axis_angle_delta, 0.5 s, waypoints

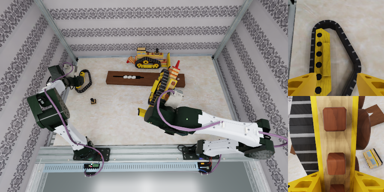R 199 -86 268, 85 4 -52, -18 -91 -37, 31. L 463 452 98, 72 -9 -69, -11 -99 2, 47. Camera -102 2 848, 49 1 -87, -1 -100 -1

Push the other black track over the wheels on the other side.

right position: 0.0 0.0 0.0; gripper: 0.0
left position: 0.5 1.7 -1.9; rotation: 0.37 0.29 0.88 3.1; gripper: 4.7
